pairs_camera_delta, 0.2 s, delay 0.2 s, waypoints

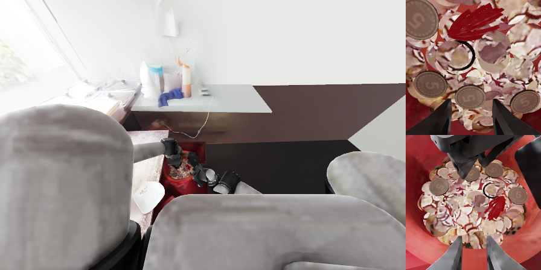R -53 194 630, -65 11 76, 57 -59 57, 20. L -151 177 706, -3 72 69, 0 69 -72, 34. Base. Camera 513, 0 -70 -71

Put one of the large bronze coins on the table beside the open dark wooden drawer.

R: position x=+4 y=+7 z=+3 rotation rx=-1.1 ry=+0.9 rz=-0.9 grip=-1 | L: position x=+0 y=+1 z=+2 rotation rx=+0.0 ry=-0.3 rz=+0.1 grip=-1 | base forward=+0 left=+0 turn_left=+0.1
